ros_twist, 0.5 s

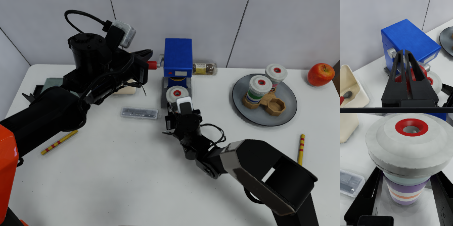R 437 -12 65, 94 25 -24, 26 -97 2, 52. L 454 66 267, 80 -54 -27, -56 -83 0, 3. Camera 56 0 656, 50 2 -86, 3 -100 0

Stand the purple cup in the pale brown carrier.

right_twist: {linear: {x: -0.022, y: 0.000, z: 0.028}, angular: {x: -0.02, y: 0.02, z: 0.01}}
right_gripper: {position: 0.012}
left_twist: {linear: {x: 0.000, y: 0.000, z: 0.001}, angular: {x: 0.01, y: 0.01, z: 0.00}}
left_gripper: {position: 0.002}
